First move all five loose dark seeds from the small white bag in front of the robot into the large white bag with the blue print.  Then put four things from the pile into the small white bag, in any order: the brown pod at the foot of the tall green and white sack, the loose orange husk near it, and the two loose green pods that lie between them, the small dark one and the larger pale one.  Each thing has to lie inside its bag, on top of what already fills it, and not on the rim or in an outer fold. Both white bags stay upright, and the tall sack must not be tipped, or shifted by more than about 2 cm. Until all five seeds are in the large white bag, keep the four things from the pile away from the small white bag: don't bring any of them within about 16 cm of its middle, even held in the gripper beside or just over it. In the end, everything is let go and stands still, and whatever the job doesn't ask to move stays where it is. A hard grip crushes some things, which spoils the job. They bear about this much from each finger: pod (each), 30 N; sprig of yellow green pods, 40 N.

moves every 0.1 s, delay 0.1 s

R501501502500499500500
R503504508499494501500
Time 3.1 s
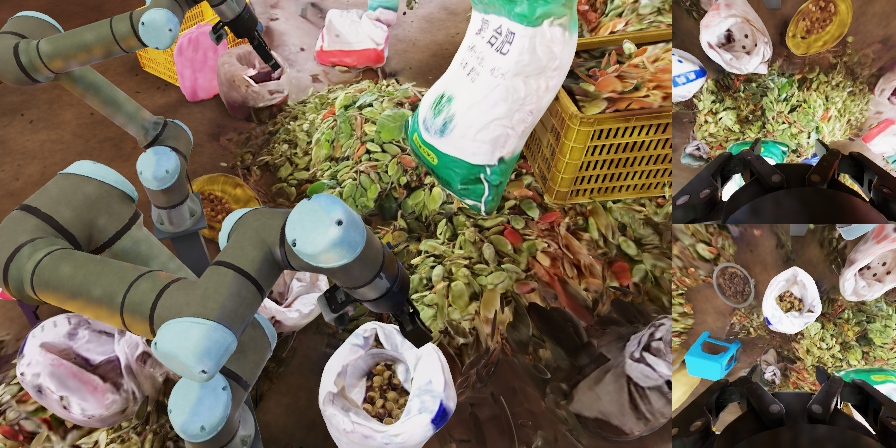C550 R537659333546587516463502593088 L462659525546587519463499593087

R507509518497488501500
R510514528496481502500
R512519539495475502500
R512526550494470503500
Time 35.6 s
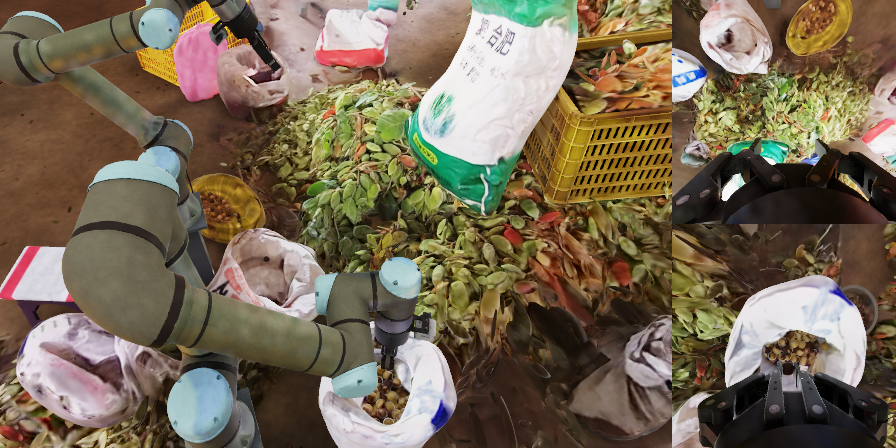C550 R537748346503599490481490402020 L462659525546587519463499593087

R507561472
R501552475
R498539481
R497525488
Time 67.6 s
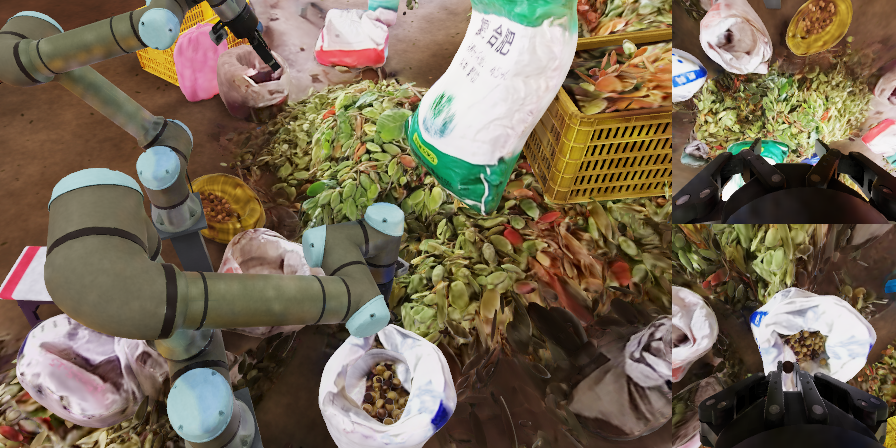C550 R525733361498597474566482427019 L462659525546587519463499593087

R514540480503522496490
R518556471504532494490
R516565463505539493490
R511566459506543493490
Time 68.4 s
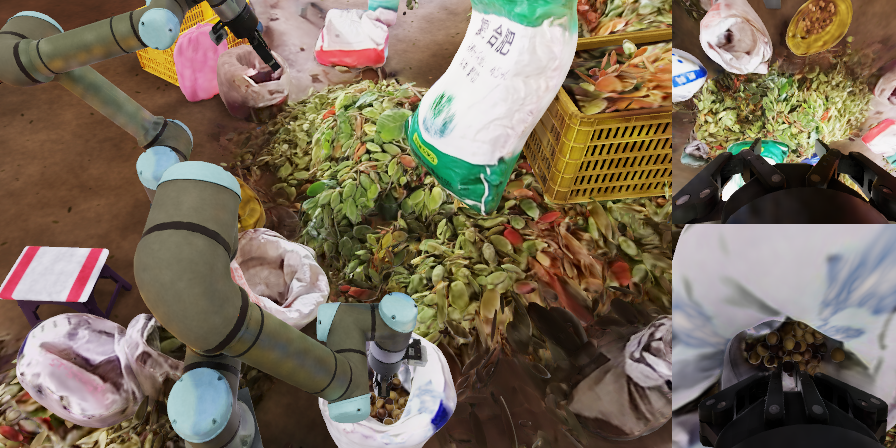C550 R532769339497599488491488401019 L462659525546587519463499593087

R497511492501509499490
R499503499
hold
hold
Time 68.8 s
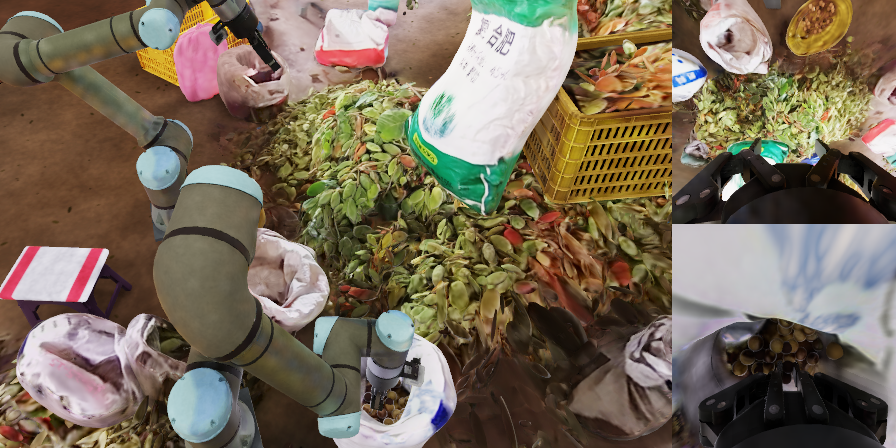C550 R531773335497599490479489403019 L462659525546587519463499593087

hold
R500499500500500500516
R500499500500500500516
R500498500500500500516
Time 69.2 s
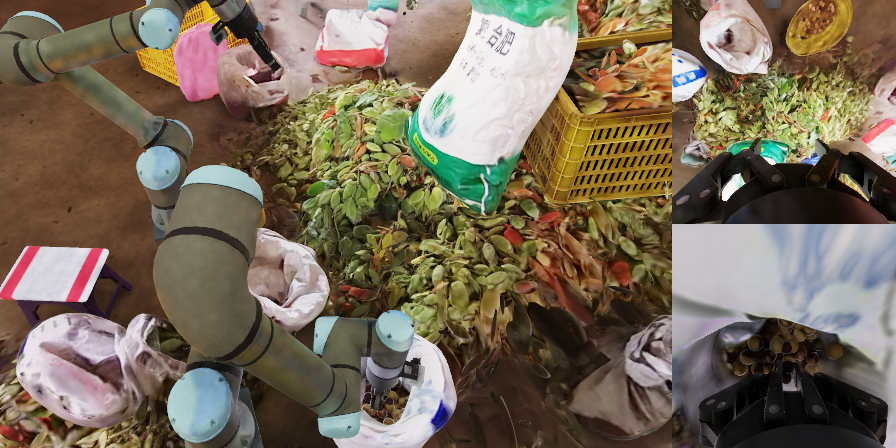C550 R531773335497599490479489403023 L462659525546587519463499593087

R500497500500500500507
R500473500
R500450500
R503431499
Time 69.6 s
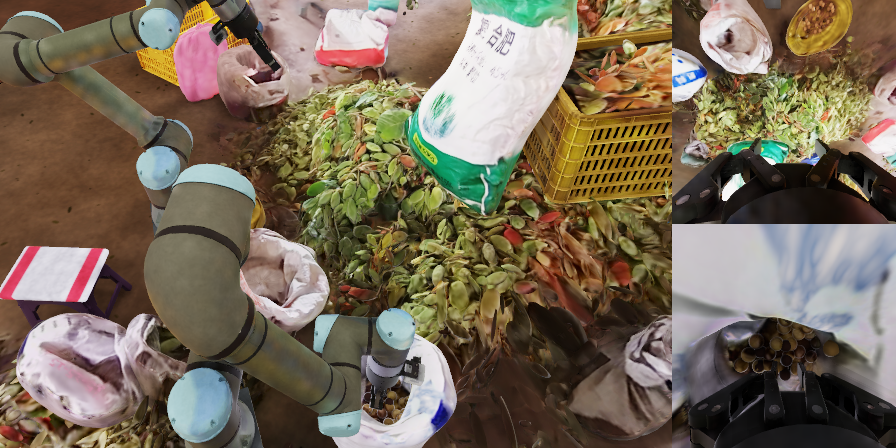C550 R531768335496599490479489403035 L462659525546587519463499593087

R503432498
R507432495
R509434492
R514435488
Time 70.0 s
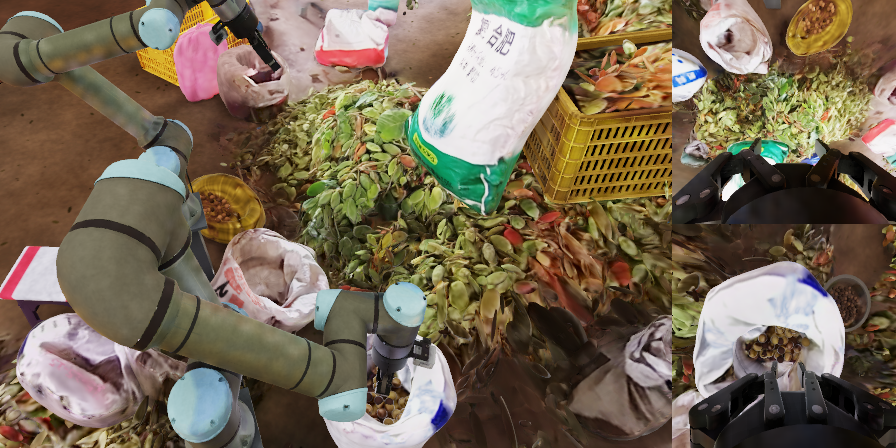C550 R532743334497599490479489403035 L462659525546587519463499593087

R516436485
R519437483
R519438483
R513461489
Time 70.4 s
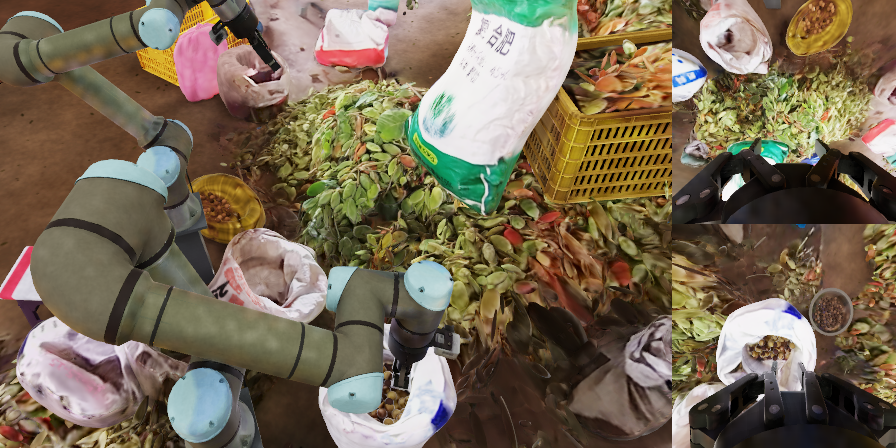C550 R538720329497599490479489403035 L462659525546587519463499593087

R505483495
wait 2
L504501501
L514505502498498502500
L528512505497496504500
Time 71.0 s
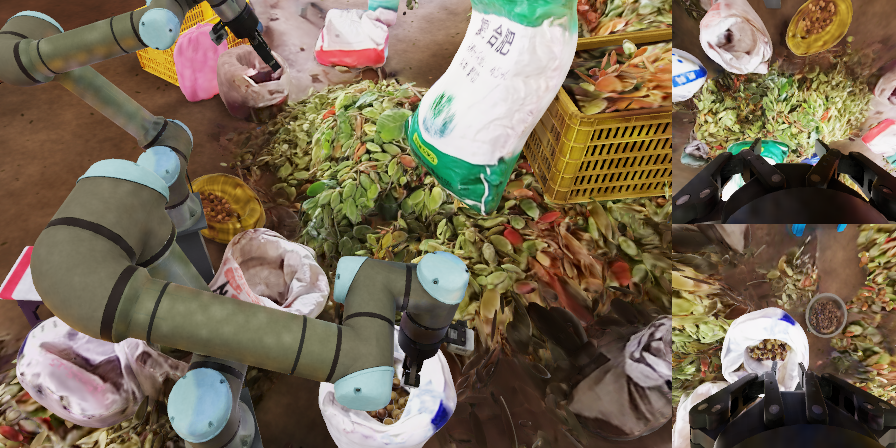C550 R541713327497599490479489403035 L463659525546587519463499593087

L543520508495493506500
L554529512494491507500
L563539515493489508500
L567550519492488509500
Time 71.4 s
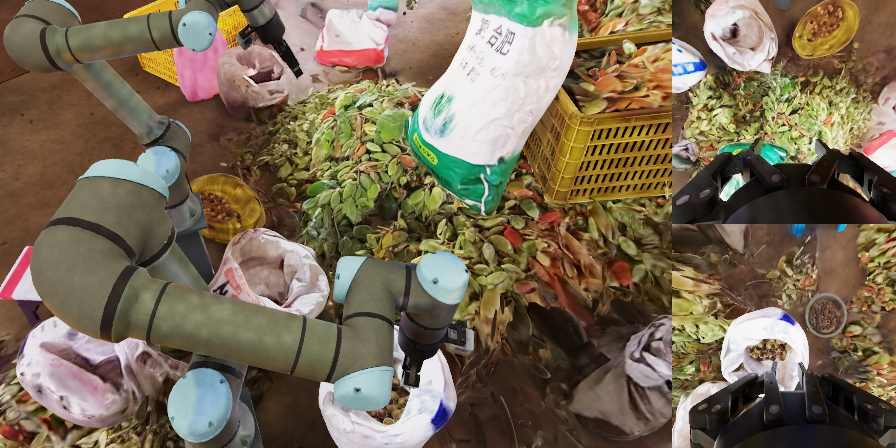C550 R540713327497599490479489403035 L478667528537591517455502589087

L568560522492488510500
L566569525492487510500
L561576525493487510500
L553579525493487509500
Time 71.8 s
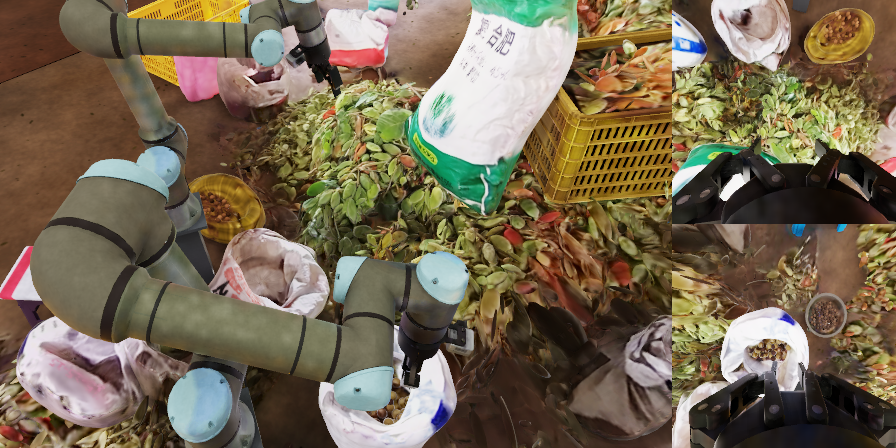C550 R540713327497599490479489403035 L503690536523596512441504581087

L543576523493489508500
L533567520494490506500
L523553515496493505500
L514534510498495503500
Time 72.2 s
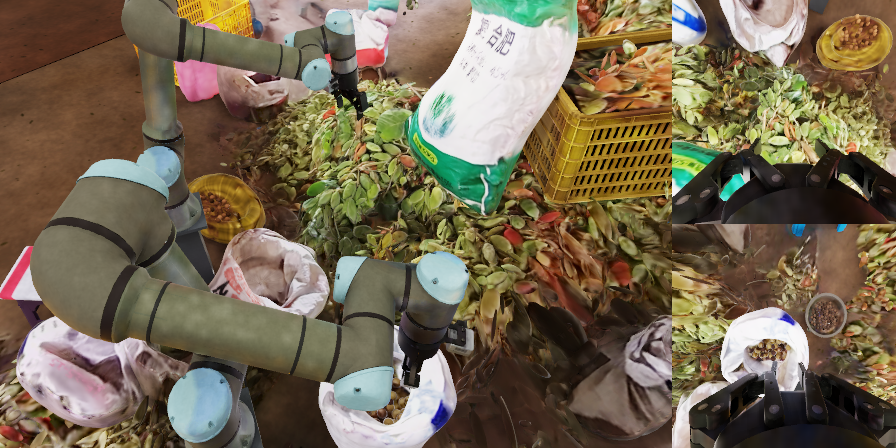C550 R540713327497599490479489403035 L518716544512599507431504572087

L506515504
L502504501
hold
hold
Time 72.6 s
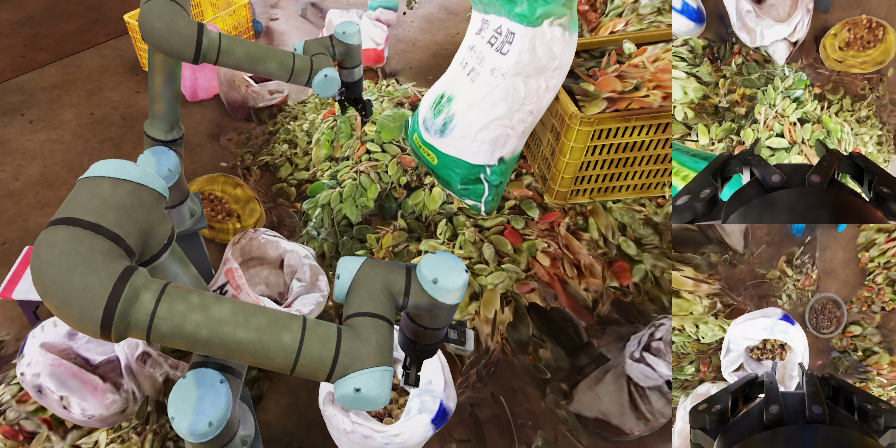C550 R540713327497599490479489403035 L520722545510599506428503570087

hold
L507517505499498502500
L519555515496493506500
L527592525494488509500
L522589523494488508500
L510549512497493504500
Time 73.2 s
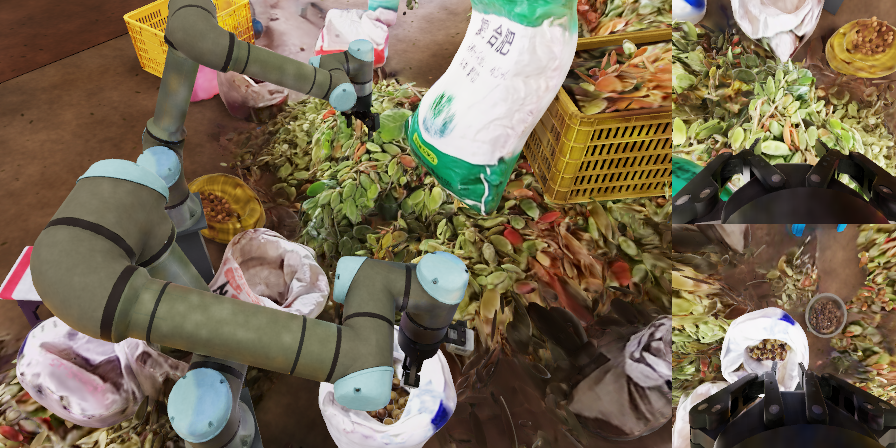C550 R540713327497599490479489403035 L526743551502600502422501563087

L503513503
hold
hold
hold
L500499500500500500460
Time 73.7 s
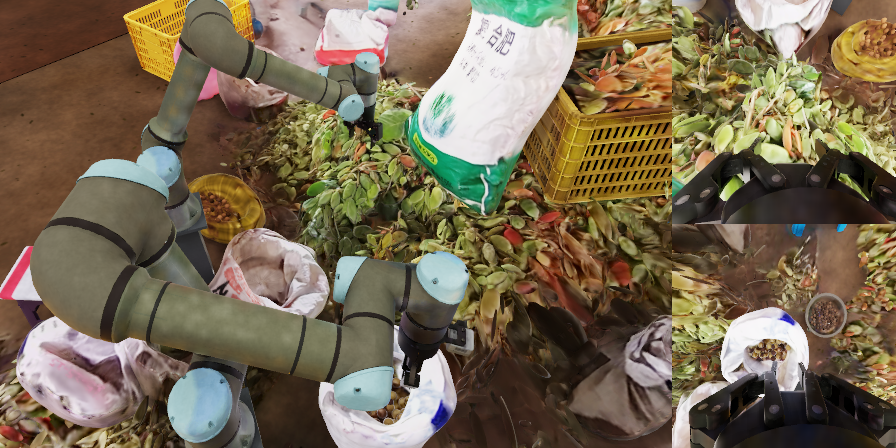C550 R540713327497599490479489403035 L528751553500600500419500559087

L500499500500500500460
L500499500500500500460
L500499500500500500467
L500499500500500500482
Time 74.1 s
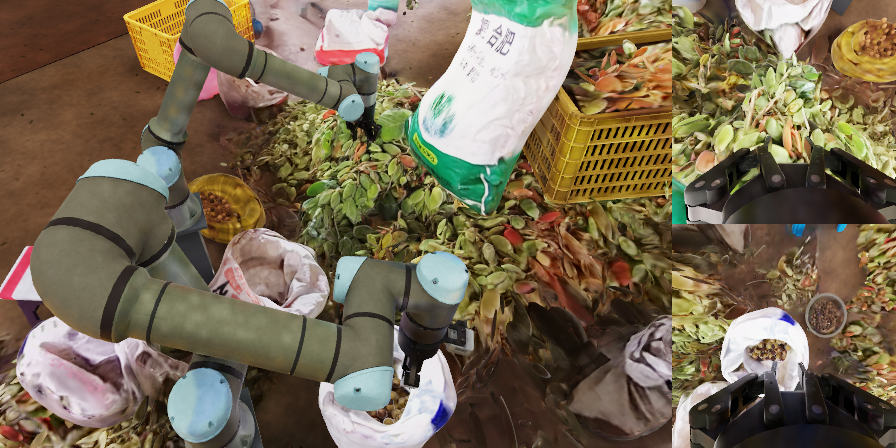C550 R540713327497599490479489403035 L528751553500600500419500559052

L500499500500500500491
hold
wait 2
L500512501
L500534501
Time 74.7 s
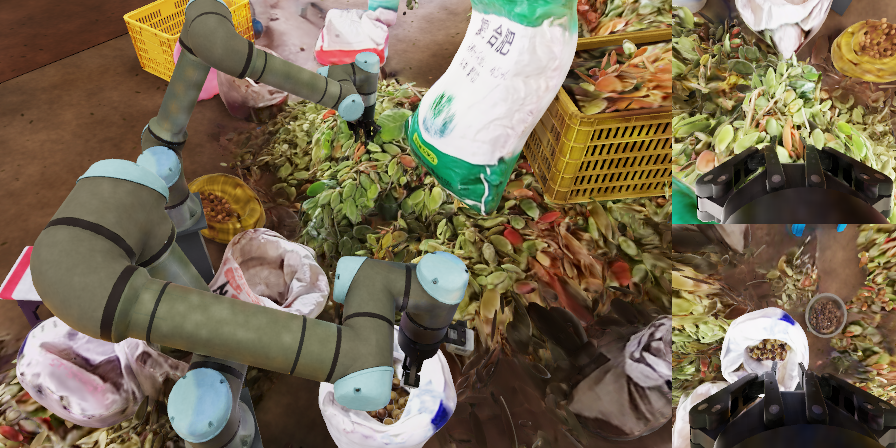C550 R540713327497599490479489403035 L528751553500600500419500559038

L499545501
L498532500
L498512500
L499503500
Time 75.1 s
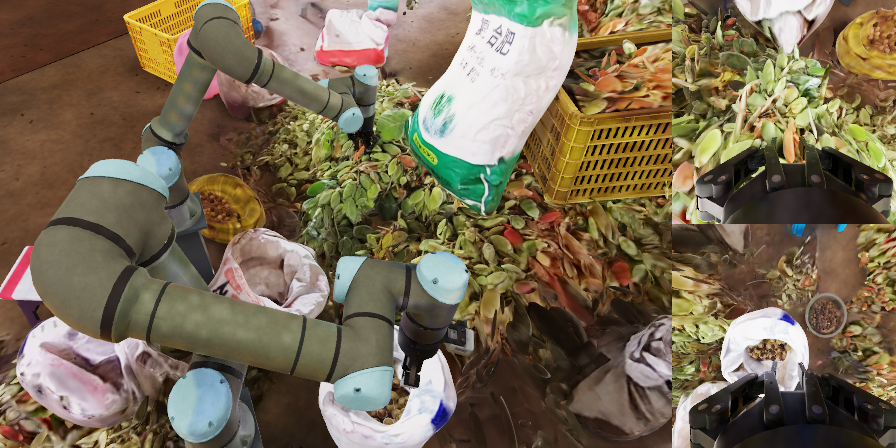C550 R540713327497599490479489403035 L528762553501600500419500559038

L499503500
L499502500
L499502500
L499502500
L499502500
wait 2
L500500500500500500462
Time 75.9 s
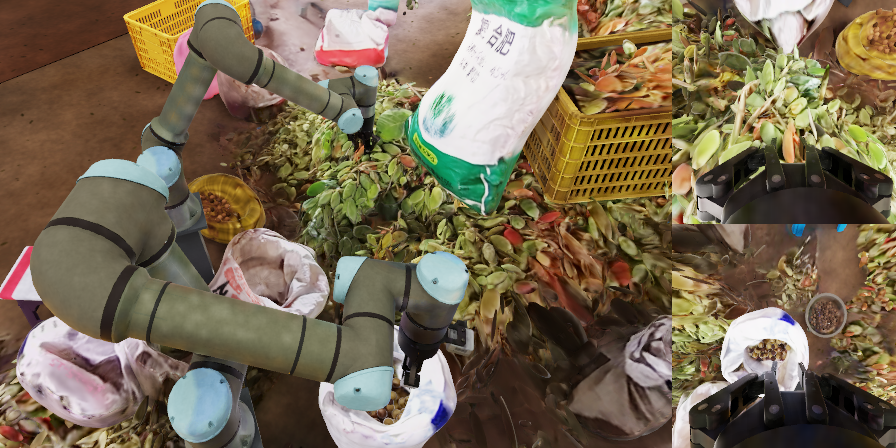C550 R540713327497599490479489403035 L528763553500600500419500559038

L500500500500500500462
L500500500500500500463
L500500500500500500479
L500500500500500500492
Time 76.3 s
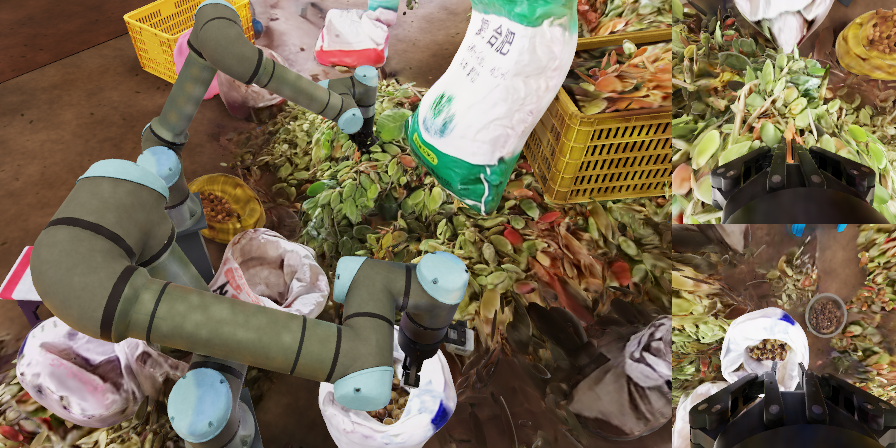C550 R540713327497599490479489403035 L528763553500600500419500559009

L500500500500500500492
L500500500500500500492
hold
L500488500
L500477500
L498459497500502500492
L496450495
